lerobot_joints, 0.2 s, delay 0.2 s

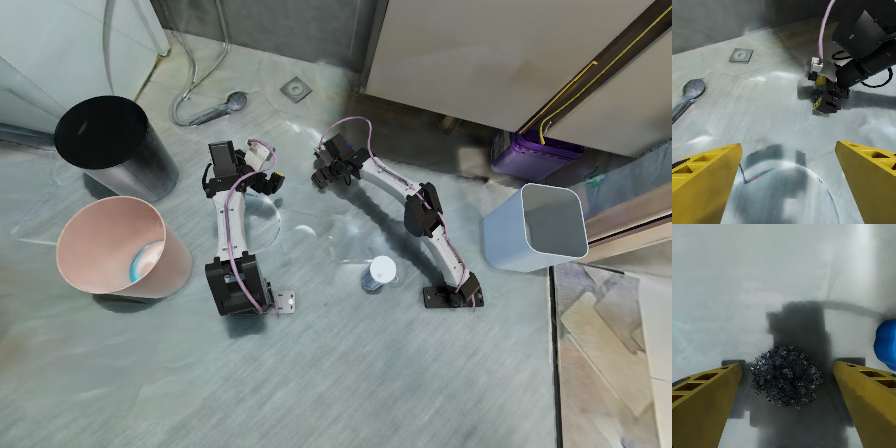R joints 42 150 132 -43 0 0, 461 95 16, 35 32 -88, 66 -75 0, 94. L joints 12 80 62 -33 34 35, 369 293 197, 63 -44 -64, -58 -81 -1, 93. Camera -119 185 1045, 34 -10 -93, -4 -99 10
{"right_j1.pos": 41.5, "right_j2.pos": 150.3, "right_j3.pos": 131.7, "right_j4.pos": -43.0, "right_j5.pos": -0.1, "right_j6.pos": -0.3, "right_grip.pos": 100, "left_j1.pos": 12.0, "left_j2.pos": 79.9, "left_j3.pos": 62.1, "left_j4.pos": -33.1, "left_j5.pos": 34.0, "left_j6.pos": 35.0, "left_grip.pos": 99}

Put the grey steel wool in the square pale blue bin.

{"right_j1.pos": 41.5, "right_j2.pos": 150.3, "right_j3.pos": 131.7, "right_j4.pos": -43.0, "right_j5.pos": -0.2, "right_j6.pos": -0.3, "right_grip.pos": 37, "left_j1.pos": 12.0, "left_j2.pos": 79.9, "left_j3.pos": 62.1, "left_j4.pos": -33.1, "left_j5.pos": 34.0, "left_j6.pos": 35.0, "left_grip.pos": 100}
